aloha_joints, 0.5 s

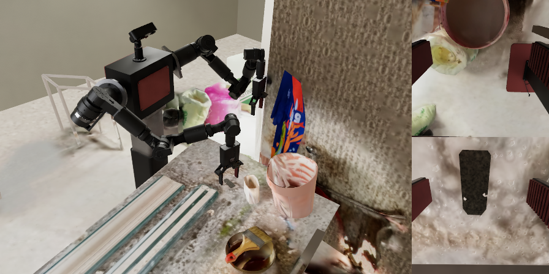R joints -34 98 84 -59 16 105 60, 483 -26 22, 0 1 -100, -36 -93 -1, 86. L joints 51 71 -95 -113 -48 143 -50, 368 470 138, -1 1 -100, 0 -100 -1, 86. Camera 1206 -1297 1281, -46 68 -56, 83 56 0
[0.886, 1.247, -1.661, -1.980, -0.844, 2.494, -0.868, 1.00, -0.587, 1.702, 1.466, -1.025, 0.274, 1.837, 1.050, 1.00]

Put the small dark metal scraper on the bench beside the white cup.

[0.892, 1.245, -1.666, -1.984, -0.844, 2.494, -0.863, 1.00, -0.580, 1.716, 1.460, -1.007, 0.267, 1.827, 1.053, 0.94]
